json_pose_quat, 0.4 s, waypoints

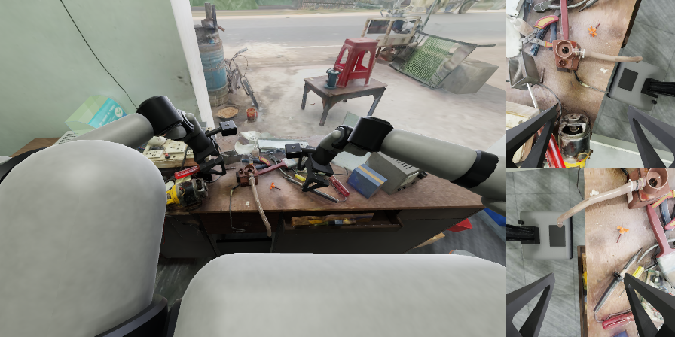R 439 -99 173, 0 35 -94, 100 1 0, 89. L 468 171 212, 14 -39 -91, -94 -35 1, 89. Base. Camera 64 58 606, 69 1 -72, 1 -100 0
{"right": {"position": [0.439, -0.099, 0.173], "rotation": [0.125, -0.694, -0.698, -0.123], "gripper": 0.089}, "left": {"position": [0.468, 0.171, 0.212], "rotation": [0.125, 0.803, -0.557, 0.172], "gripper": 0.089}, "base": [0.000, 0.000, 0.000]}

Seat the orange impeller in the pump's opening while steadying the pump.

{"right": {"position": [0.438, -0.099, 0.173]}, "left": {"position": [0.467, 0.171, 0.212], "rotation": [0.126, 0.803, -0.557, 0.172]}, "base": [0.018, -0.009, -0.002]}
